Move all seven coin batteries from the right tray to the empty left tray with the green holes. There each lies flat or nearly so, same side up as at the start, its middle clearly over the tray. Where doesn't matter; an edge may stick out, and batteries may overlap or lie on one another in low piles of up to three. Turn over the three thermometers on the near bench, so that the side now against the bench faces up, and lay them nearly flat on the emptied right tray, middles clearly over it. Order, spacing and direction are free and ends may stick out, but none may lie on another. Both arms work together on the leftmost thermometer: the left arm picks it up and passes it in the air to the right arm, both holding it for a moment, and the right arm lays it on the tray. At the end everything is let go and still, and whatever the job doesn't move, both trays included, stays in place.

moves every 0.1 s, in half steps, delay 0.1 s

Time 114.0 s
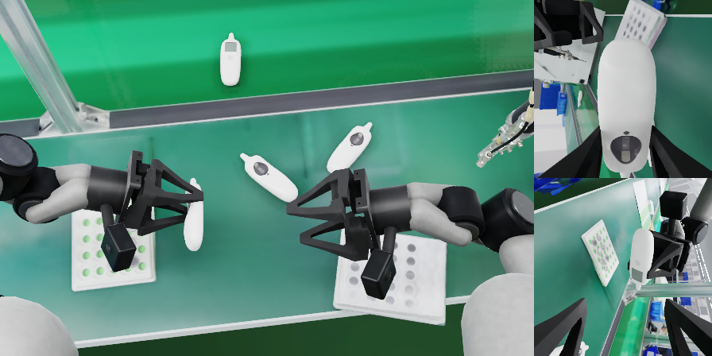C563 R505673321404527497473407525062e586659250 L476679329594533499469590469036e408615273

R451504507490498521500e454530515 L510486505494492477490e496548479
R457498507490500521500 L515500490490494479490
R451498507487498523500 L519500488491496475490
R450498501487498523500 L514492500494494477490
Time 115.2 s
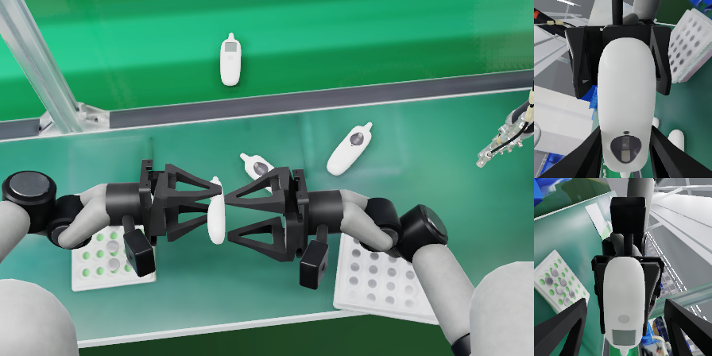C563 R485674321400500493497408540062e569668255 L484677332599507508496592462036e410633267

R486498499 L513498493497500494490
R486498499498500504500 L513504489
R490498499 L508496497
R492500499 L506496501e507520491
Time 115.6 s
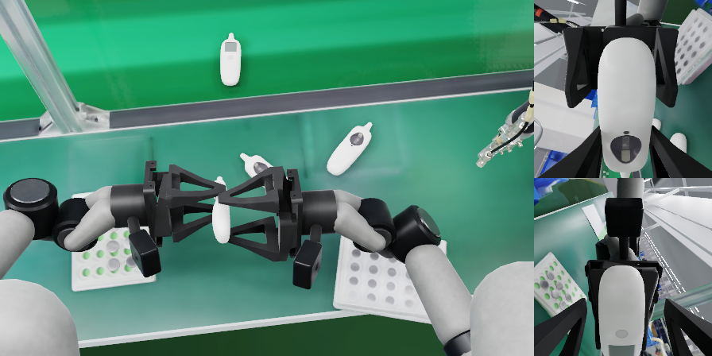C563 R483673321400498493499408540062e568669255 L485677331600505509499592460036e411637265

R496502500 L504496498e507520491
L505496494
L505498492
L502496496
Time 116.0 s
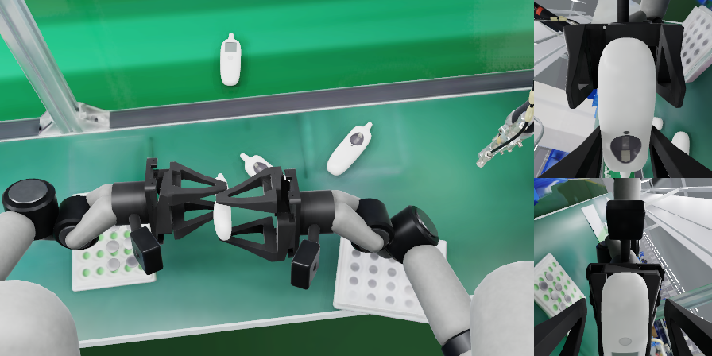C563 R482673321400498493499408540062e567669255 L486677331599505509499592460036e411639264

hold
hold
hold
hold
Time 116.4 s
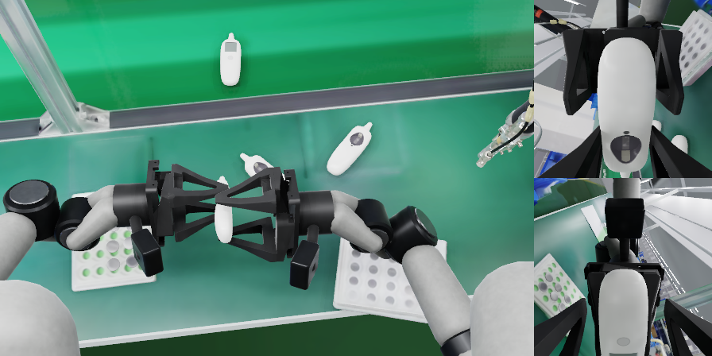C563 R482673321400497493500408540062e567669255 L486677331600505508499592460036e411639264

hold
hold
R500500500500500500463
R500500500500500500463
R500500500500500500477
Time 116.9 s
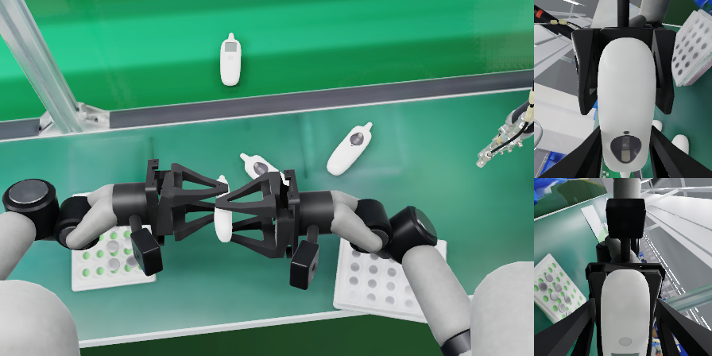C563 R482674321400497493500408540036e567669255 L486677331600505508499592460036e411639264

R500498500500500500490
R500498500500500500490
R500500500500500500490
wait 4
L500500498500500500527
L500500500500500498527
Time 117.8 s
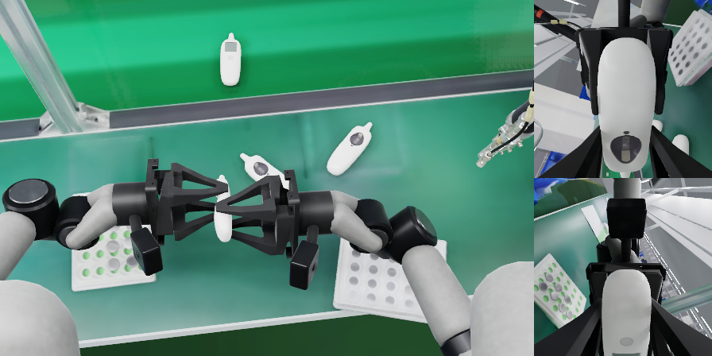C563 R482674321400497493500408540036e567669255 L486677331600505508499592461043e411639264

L500500500500500500519
hold
L496506500
L498504500
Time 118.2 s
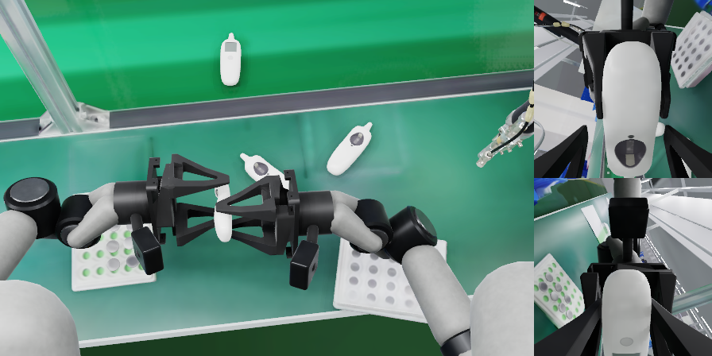C563 R482674321400497493500408540036e569668255 L486676331600504507500592461061e410638264

hold
R530502501501498490490 L472502499497498508500
R558508502502498478490 L444502498494496517500
R558514504506498464490 L443506504493494531500
R540518502506498460490 L462504512494494538500
R529518495506496460490 L482506516492494537500
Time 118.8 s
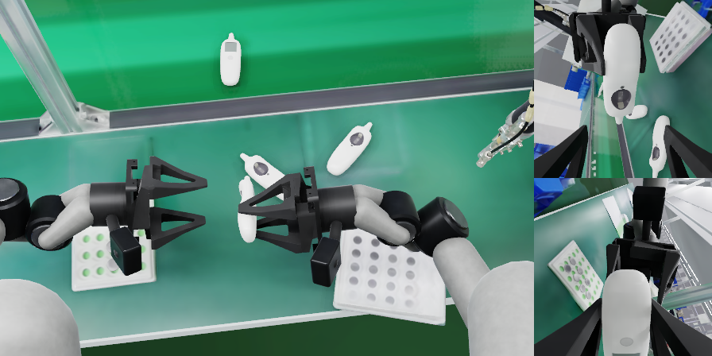C563 R490676321402517492481410538036e578664255 L477678331597522510485588455061e406629263

R530522497506496458490 L490512521492492537500
R531524495506496458490 L499516526492492537500
R530522497508496459490 L509518531490494535500
R532520497508498459490 L520518534490494535500
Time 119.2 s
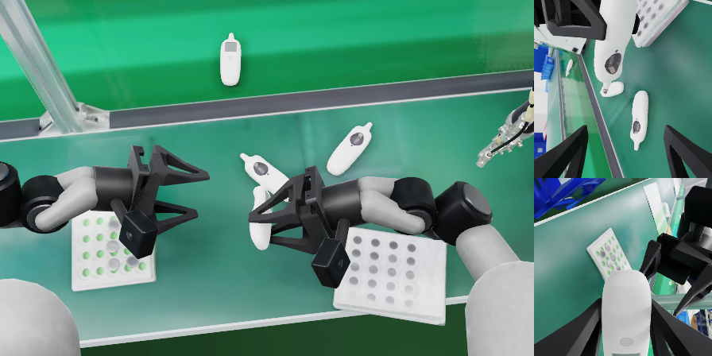C563 R496680320411544490456417534036e586659256 L477683336587547513465578448061e403620265

R532520497506498458490e526480501 L528518539492494535500
R530520497506496458490e522482502 L538514538492496533500
R530520497506496458490 L536516538492494533500
R532520497508498459490 L534518538492494533500
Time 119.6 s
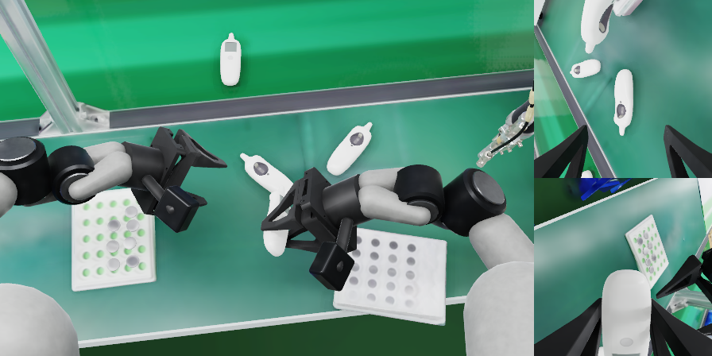C563 R501684319427568490433432530036e591654256 L481688344570570514450563441061e406618270

R532516497508498459490 L536516536490494533500
R547522495506496458490 L538516536490494535500
R559526492506496458490 L538516536492496535500
R572528490506498464490 L535512532495498528500
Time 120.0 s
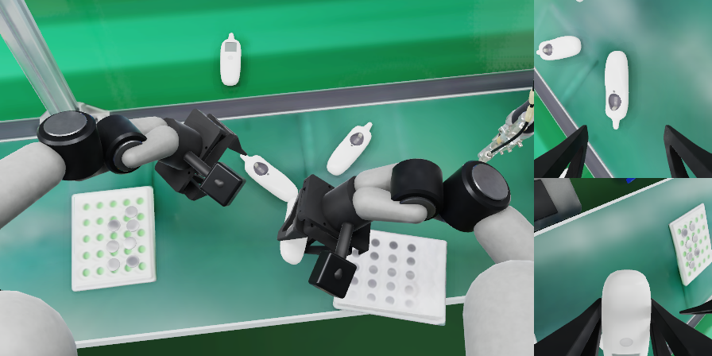C563 R509688318449586493416452525036e595649257 L488692351551586511440544434061e411619277

R575524490507498471490 L525514529495496524500
R576528482503498472490 L515518526493496525500
R548518483500498482490 L508512515496498518500
R548514483500496482490 L514508516497498514500
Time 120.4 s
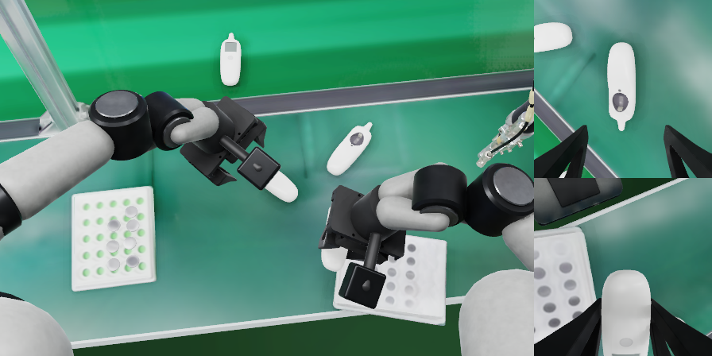C563 R523693317465594497409467524036e599646253 L492695355538592509436533431061e418621284

R562514483502496478490 L512516519494496521500
R564516485504500480490 L516520524493494525500
R538512486501500488490 L518508516499498514500
R538518488502500484490 L515512514496498516500
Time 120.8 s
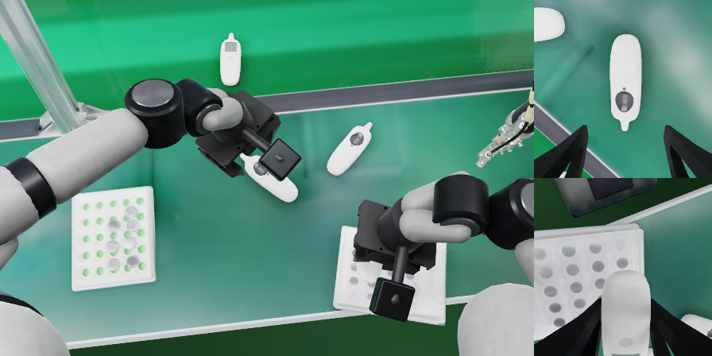C563 R535696313479598497404481522036e595652245 L496697359526596507434523428061e424623290

R547522489504498478490 L502524514493496523500
R553524490505496474490 L509522513493496523500
R533516489504498482490 L513508507499498514500
R517520496503498486490 L505510507499498510500
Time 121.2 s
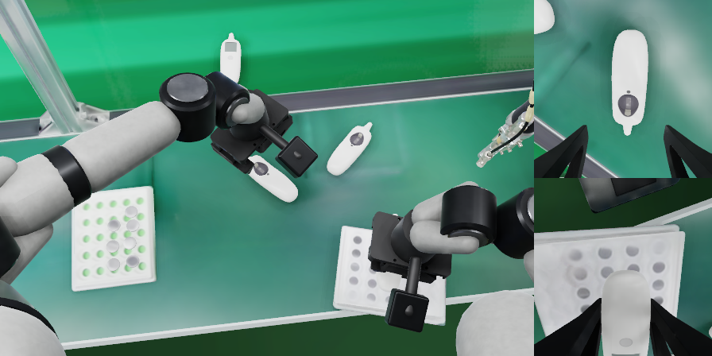C563 R542700312490599498403490521036e595652243 L497701361513599504434512426061e431624294

R508524497503500486490 L496518504497498512500
R502524496501498490490 L492522503497496514500
R506518501503500492490 L502514500499498510500
R504516500 L502510500499500506500
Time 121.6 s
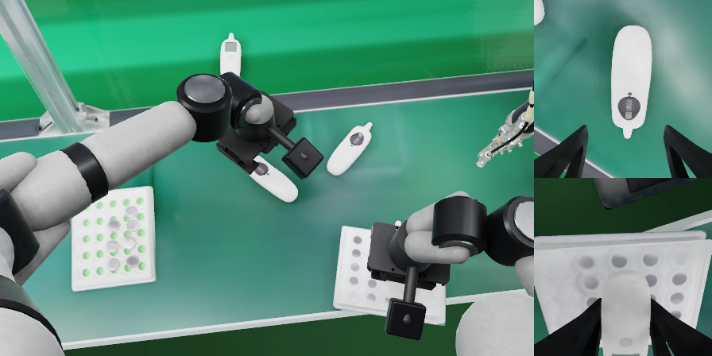C563 R544705311497600499402497519036e595651242 L497705361506600503434506425061e434625295

R502512502e521478512 L496512502497498506500
R500512500500500498490e530468517 L494512501497498508500
R510512499501498492490 L498508502497500506500
R506510501 L500508500499500506500
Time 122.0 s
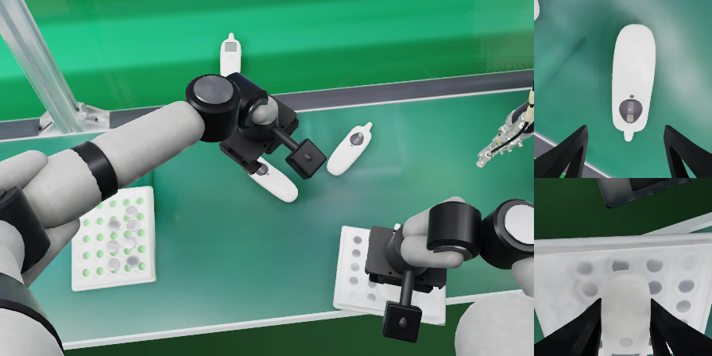C563 R544707311499600499402499520036e597649244 L496706362503600502435503424061e436625296

R504508504e520476516 L496510500499498506500
R502506504502500496490e522474518 L496508498
R508502503 L496504502
R506500501e506492505 L494504499
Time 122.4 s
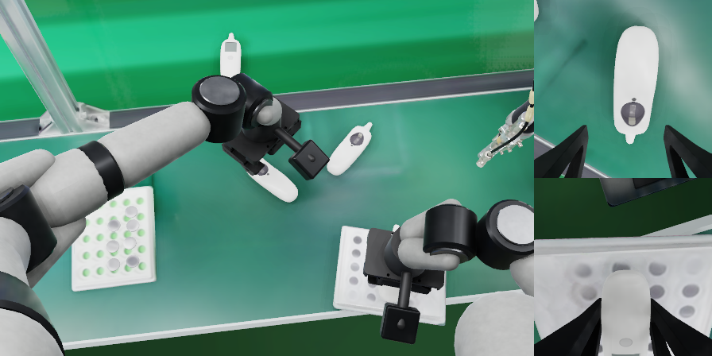C563 R544708311500600500402500519036e599647245 L497707362502600502435502424061e437625297

Re507490507 L496504500
Re509488507 L496504500
Re509488507 L496502500
Re509488507 L496502498
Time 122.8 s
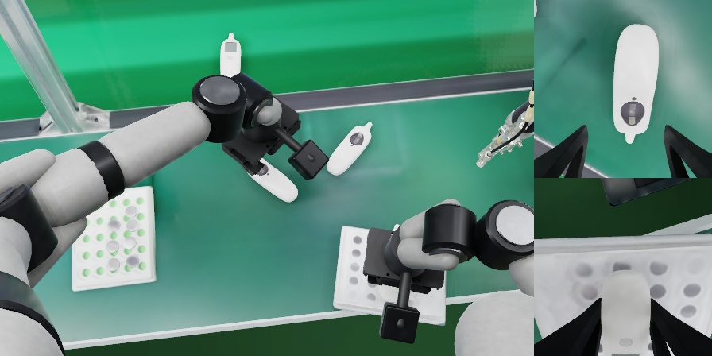C563 R544708311500600500402500520036e599647245 L496707362501600502435502424061e437625297

Re509488509
Re511488509
Re511488509
Re511486509
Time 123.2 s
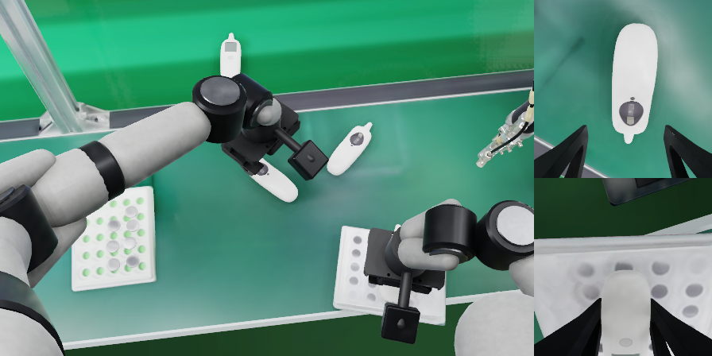C563 R544708311501600500402501520036e599647245 L496707362501600502435502424061e437625297

Re511486509
R498500500500500500514
R498500502500500500512
R498500500500500502508
hold
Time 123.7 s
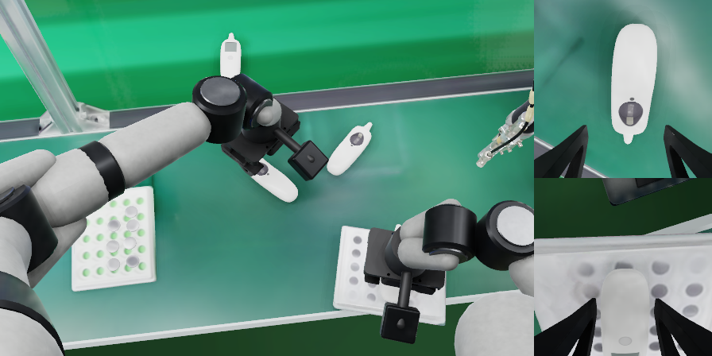C563 R544708311501600500402501520046e598648244 L496707362501600501435502424061e437626297

hold
hold
R500484500 L503518492500506500500
R500468502 L503532486500512502500
R494478503497500506500 L505528487498510500500
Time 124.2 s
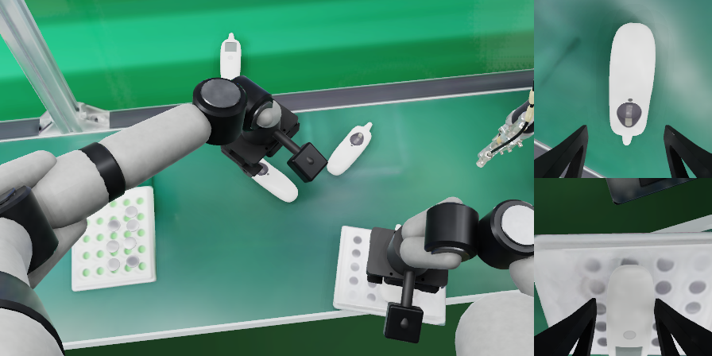C563 R544706311500600499402500520046e596650243 L495710360499600501433500426061e437626297

R500492502 L508508497
R504498502 L508496505
L507496507
L507496507
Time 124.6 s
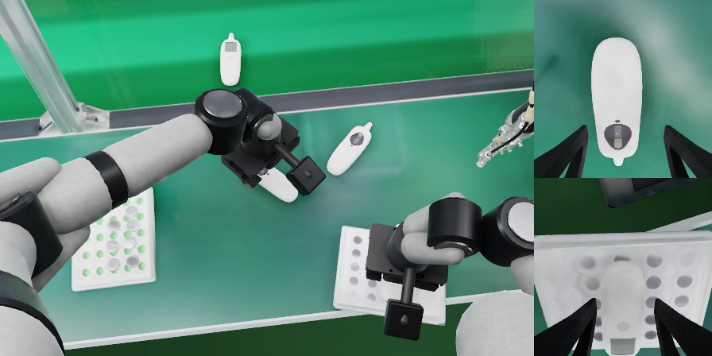C563 R544705311499600499402499519046e595652243 L496712359499600499432499427061e438627296

L507496507
L504496504
L502498504
L500498504
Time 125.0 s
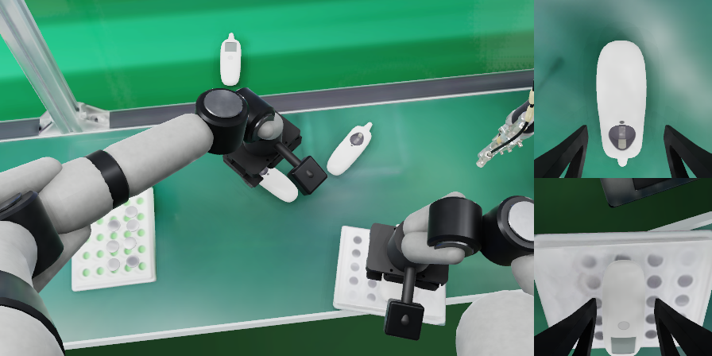C563 R544705311499600499402500519046e595652243 L496712359500600500431500427061e438627296

hold
hold
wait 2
R501490508 L500508502
R504478517496500500500 L500518502
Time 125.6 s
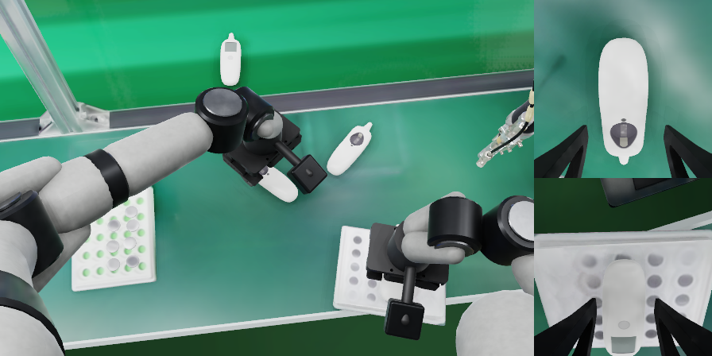C563 R544704312499600499402499518046e596650245 L496712360500600500431500427061e438627296

R504482515e536456538 L502514500
R505486513e536452536 L504514498
R499488508496500502500 L504516500
R497486508 L502518498
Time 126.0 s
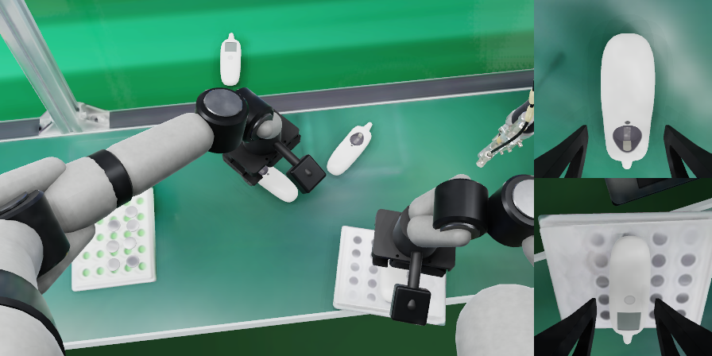C563 R545700315500600497402501518046e602643251 L496715361500600501431501427061e440628297

R499492508e521462526 L504512496
R499496506e527452529 L504506498
R502494504496500500500
R498494504
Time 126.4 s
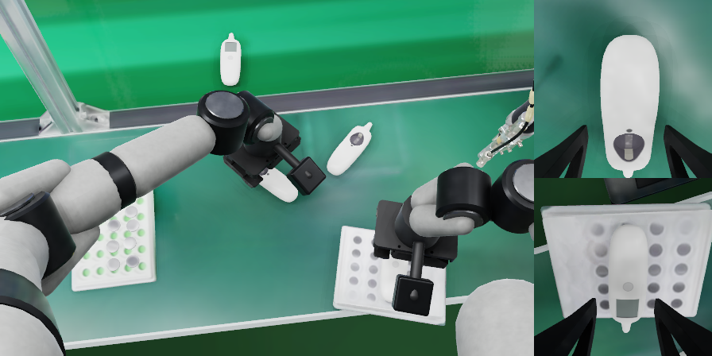C563 R546698317500600496402501518046e606636256 L496716361500600501431501427061e440629297

R497494506e515460526
R499494506e519450528
R501492506
R498496500
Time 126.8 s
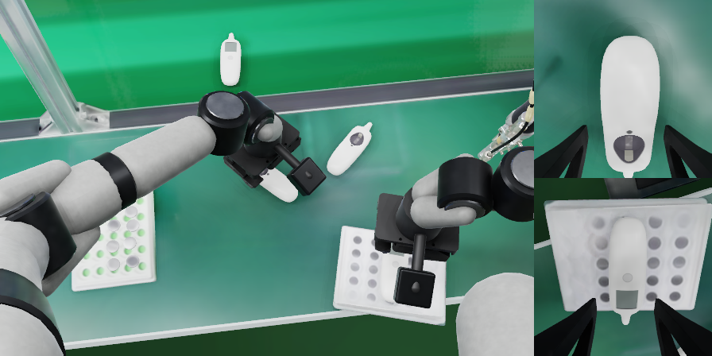C563 R546696318501600496402501518046e608629260 L496716361500600501431500427061e441629297

R494500497e505480511
R496502498e505482511
hold
R494502499
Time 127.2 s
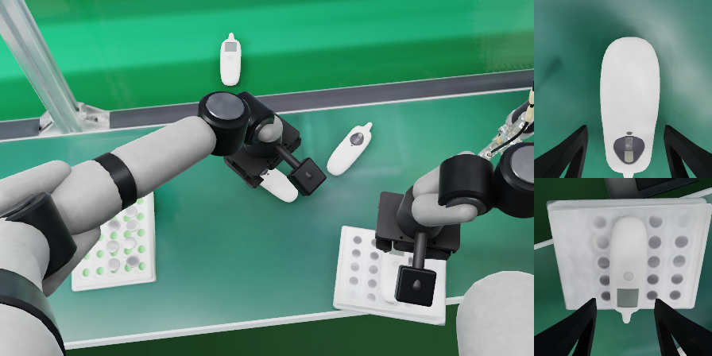C563 R546696318500600495402501518046e609627261 L497716361500600501431500427061e441629297

R494502499
R496500500
R496500500
hold
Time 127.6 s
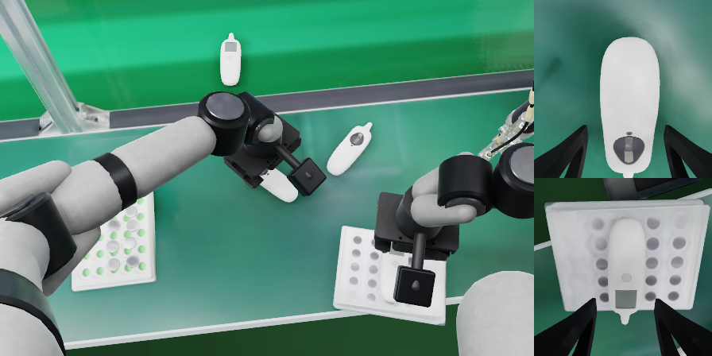C563 R546696318499600495402501519046e609627261 L497716361500600501431500427061e441629297

hold
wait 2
R500500500498500502517 L500500500500500500463
R500500500498500500517 L500500500500500500463
R502500500500500500509 L500498500500500500477
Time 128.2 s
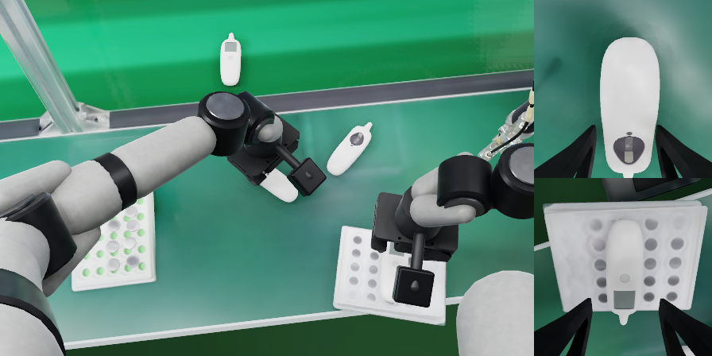C563 R545696317499600494402500518061e609627262 L497716361500600501431500427036e441629297

L500498500500500500489
L500498500500500500489
L500500500500500500489
R478494496497502512500 L500470498502500496490
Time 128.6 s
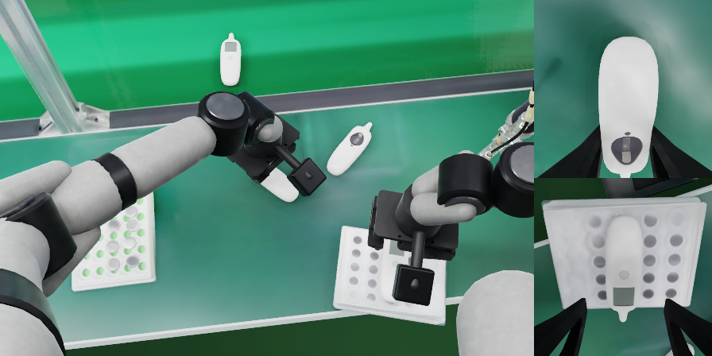C563 R546696318499600495402500519062e608627261 L497716361500600501431500427036e439628296

R456488493495502524500 L498440496503500490490
R456488495497504524500 L494438497503500492490
R450486493497504528500 L484450496504502482490
R439482491494504536500e493522489 L485456488505504470490
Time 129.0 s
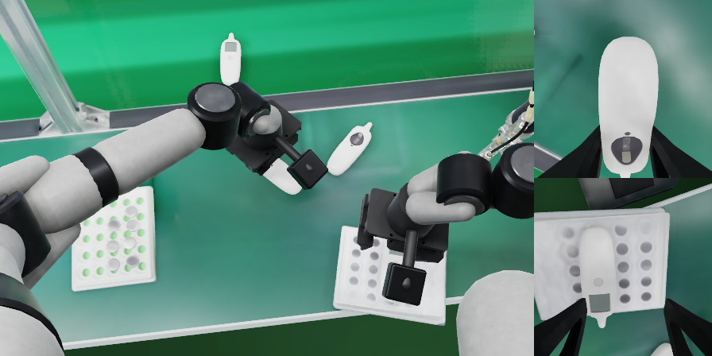C563 R537694317483598493403485521062e608629260 L498706360509599503430509429036e432625294

R433478491496504540500 L480458484508504465490
R433478491496504540500 L476462477508504465490
R432476495494504540500 L473468467508506465490
R434476499494504538500 L469468467508506463490
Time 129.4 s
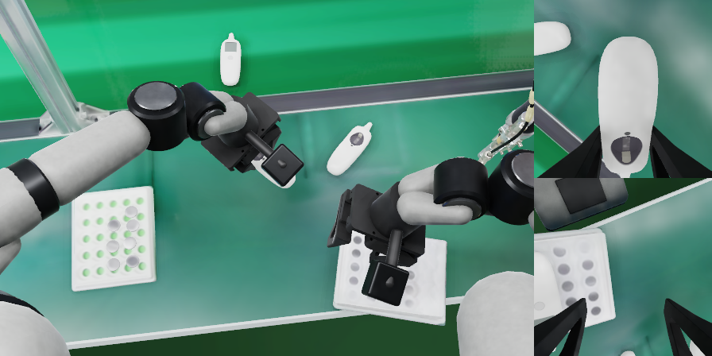C563 R523690315456589490412460525062e605635258 L495696357536593510432533434036e420622286

R443474506496504538500e471550487 L464470462506504462490
R449472509498504540500e469552485 L460472460506504464490
R453478509496506540500 L461474456506506464490
R457478505494504540500 L462476458506506462490
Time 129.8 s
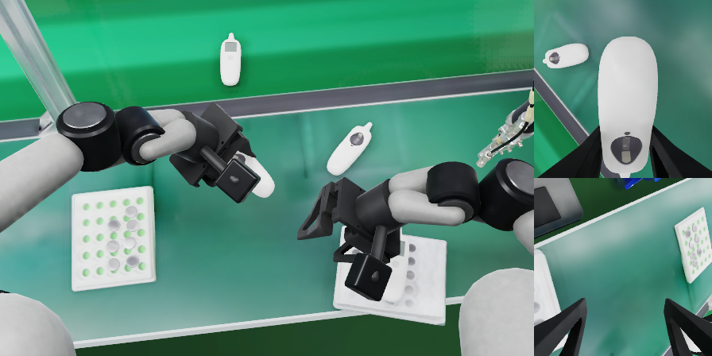C563 R513685316434575489426439528062e600644256 L489690349560579512441554441036e410620276

R463480508494504540500 L462476458506504462490
R462478512496506538500 L462478458506504464490
R462476514496506538500 L460480460506504464490
R462474514498504540500 L462478462508504465490
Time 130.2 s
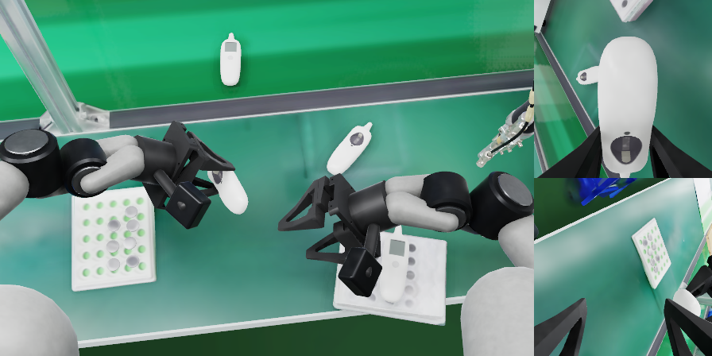C563 R505682317417554489446423534062e594651255 L483683341581558513456573447036e405619268

R464476516498504540500 L462484462508504467490
R464474516496504538500 L466484460506506464490
R464476516496504538500 L477486467506506464490
R464476516498504538500e444542500 L489488473506506464490
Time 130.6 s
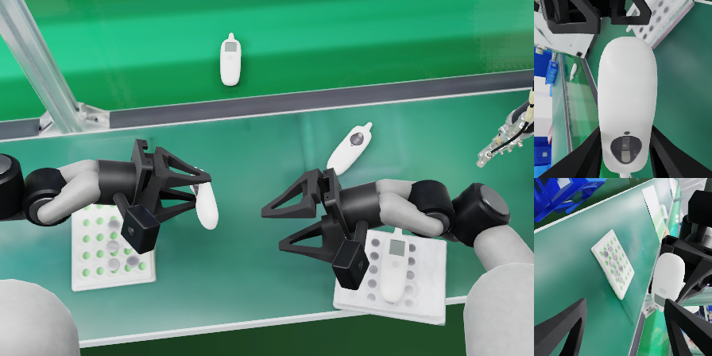C563 R498678320405529490470412538062e585659255 L476678334593535512474585454036e404623264

R459478512496506540500e434544497 L508492479506506462490
R457480509496506538500 L524494484508506465490
R471488505497502524500 L521498490505504476490
R476494501499502512500 L523500496501502486490
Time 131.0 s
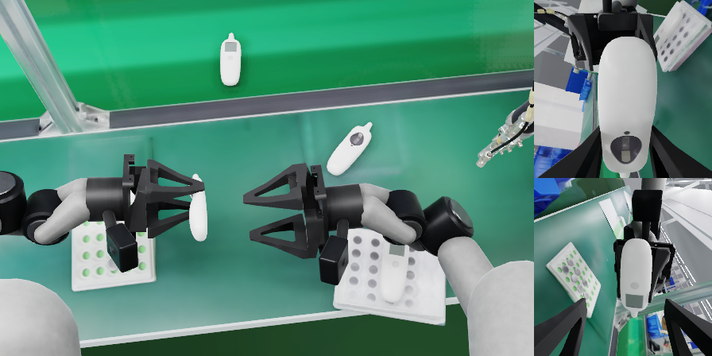C563 R490674322400506492492409541062e576665255 L479676330599512509492591459036e407632263

R476496499501502508500 L522500502501500492490
R474494499501500508500 L522496502501500492490
R478498496499500508500 L518498502501500494490e513528493
R484498498 L516500502501500494490e513530493
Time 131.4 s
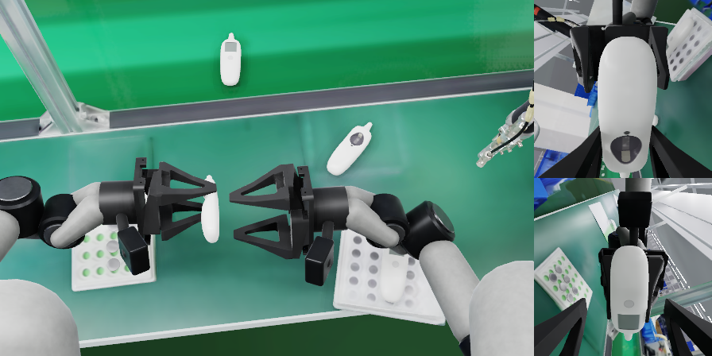C563 R486674322400502493496409540062e571667255 L482676331599508509496592460036e409636263

R486498499500500504500 L516502498
R488500499500500504500 L517500496500502496490
R488500499 L512502497
R488498497500500504500 L512500497500502496490
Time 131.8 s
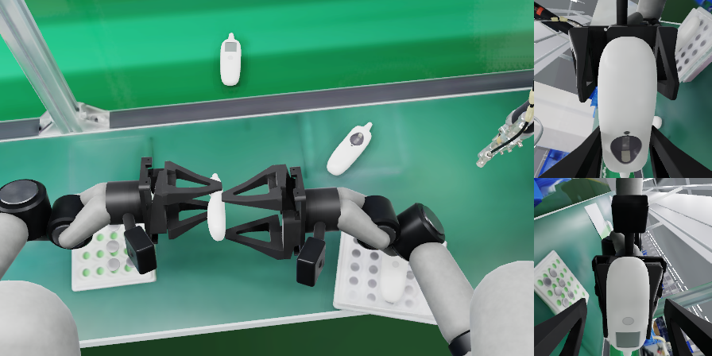C563 R484673322400500493498409540062e569668255 L484676331599505509499592460036e411640263

R488498497499500506500 L512500499
R492502497 L508498499
R496502498
Le504508496
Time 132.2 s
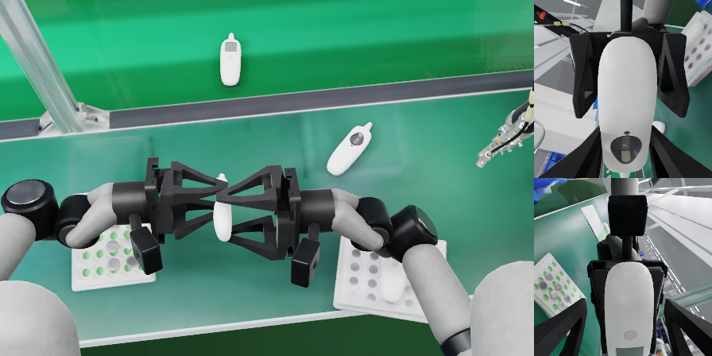C563 R483673322400497493499409541062e567669255 L486676331600504508500592461036e412641263

Le504508496
L504502496
L504498498
L504498498
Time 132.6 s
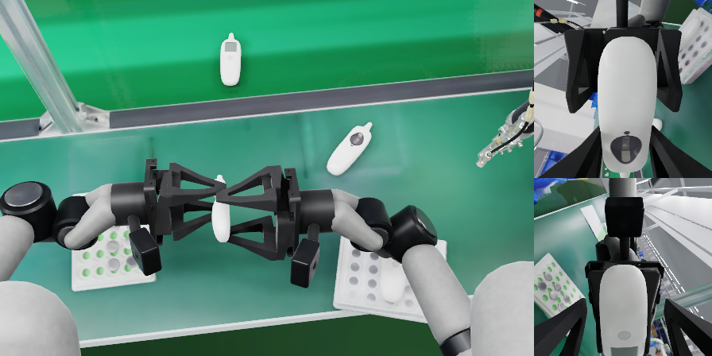C563 R482673322400497493500409541062e567669255 L485677331600505508499592461036e412641262

hold
hold
hold
hold
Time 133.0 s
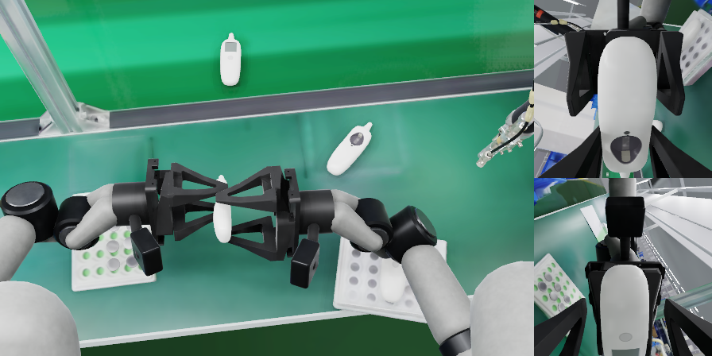C563 R482673322400497493500409541062e567669255 L486677331600505508499592460036e412642262

hold
hold
R500500500500500500463
R500500500500500500463
R500500500500500500477
